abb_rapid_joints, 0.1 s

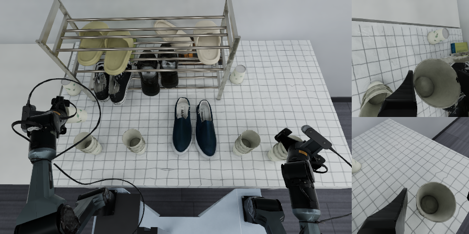R joints -4 47 -36 -39 48 61, 212 -412 212, 58 -49 -64, -69 -73 -7, 98. L joints 20 69 -56 11 45 -73, 285 444 218, 49 35 -79, 87 -14 48, 72. Camera 1 -4 869, 41 3 -91, 4 -100 -2
T_ROB_R: MoveAbsJ [-3.9,46.7,-35.6,-39.1,48.0,61.2], vmax, fine, tool0;
T_ROB_R: g_MoveTo 98.5;
T_ROB_L: MoveAbsJ [20.1,69.0,-56.5,11.2,45.4,-73.1], vmax, fine, tool0;
T_ROB_L: g_MoveTo 71.6;

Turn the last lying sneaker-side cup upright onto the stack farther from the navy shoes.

T_ROB_R: MoveAbsJ [-3.8,46.3,-37.4,-38.3,49.6,60.1], vmax, fine, tool0;
T_ROB_R: g_MoveTo 99.2;
T_ROB_L: MoveAbsJ [15.1,63.1,-55.2,18.1,48.8,-68.4], vmax, fine, tool0;
T_ROB_L: g_MoveTo 70.4;
